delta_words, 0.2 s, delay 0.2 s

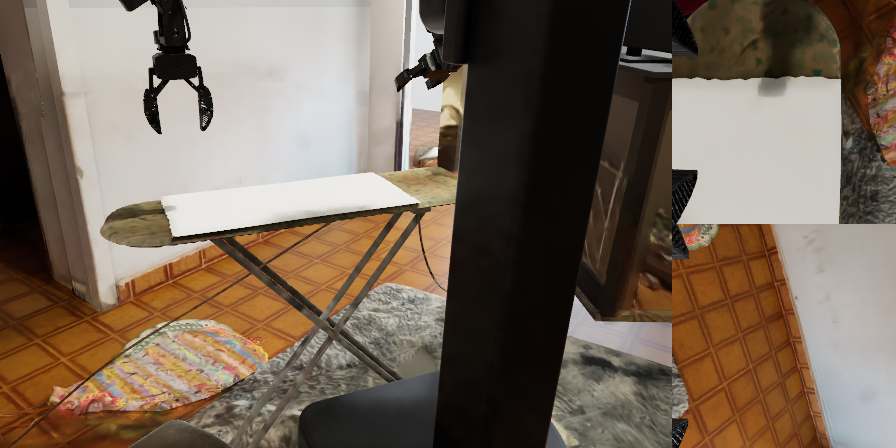R 221 231 1659, -41 59 70, 87 2 50, 105. L -322 242 1130, 0 100 0, 92 0 38, 80. Camera 430, 0 37 93, 100 0 0

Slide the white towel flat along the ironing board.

L right 6 up 9 away 5 tipaway 0 close 1
